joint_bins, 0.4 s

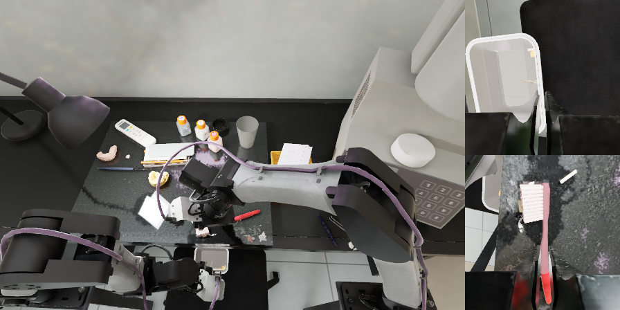R joints 65 123 88 -40 -11 -39, 177 -2 18, -7 31 -95, 96 26 2, 9. L joints -83 130 35 46 -6 20, 70 41 -118, 18 -64 -74, -95 9 -30, 6. Camera -51 -62 663, 58 4 -81, 4 -100 -2

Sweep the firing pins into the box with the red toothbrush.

134 116 122 123 129 132 0 128 128 128 128 128 128 0
